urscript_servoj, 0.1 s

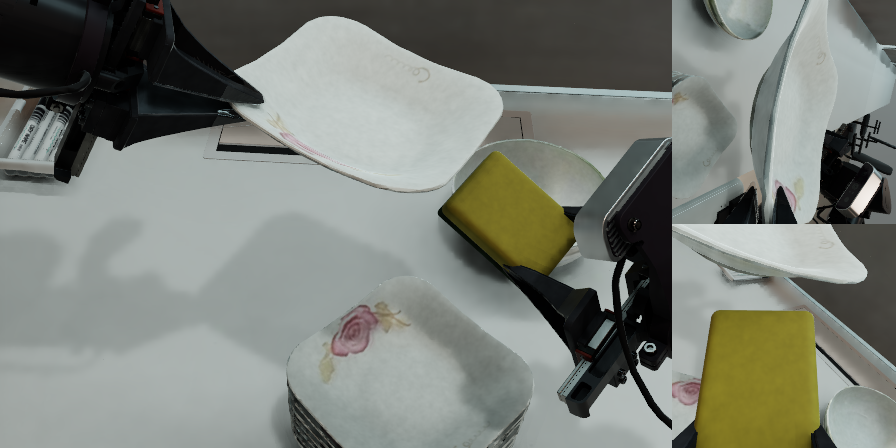R joints 14 57 39 0 -32 -26, 306 -138 237, 65 71 -27, 76 -60 25, 47. L joints -21 89 98 -53 41 -56, 333 61 323, 26 -81 -53, 18 -49 85, 9. Camera -25 -28 609, 67 5 -74, 8 -100 0
servoj([0.2435, 0.9883, 0.6815, 0.0030, -0.5668, -0.4542]) # right
rq_move(118) # right
servoj([-0.3731, 1.5467, 1.7026, -0.9240, 0.7115, -0.9842]) # left
rq_move(229) # left

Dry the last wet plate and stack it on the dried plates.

servoj([0.2394, 1.0433, 0.6287, 0.2565, -0.6153, -0.4161]) # right
rq_move(248) # right
servoj([-0.3662, 1.5298, 1.6858, -0.8734, 0.7232, -1.0474]) # left
rq_move(255) # left
